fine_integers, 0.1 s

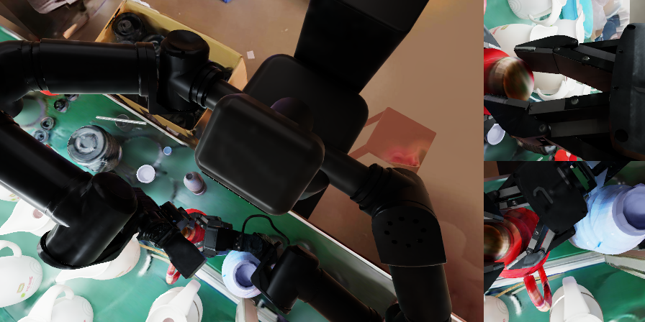R 262 -94 387, 4 17 -98, 98 -20 0, 43. L 262 -94 337, 39 -85 -36, -91 -42 0, 60. Camera 192 37 1076, -22 -15 -96, -56 83 0
26179,-9404,38675,-23373,-19175,-2082,4319,26152,-9425,33688,18431,-11781,12565,5958

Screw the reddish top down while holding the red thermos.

26179,-9404,38675,-23373,-19175,-2082,3660,26162,-9421,33690,18434,-11778,12568,2676
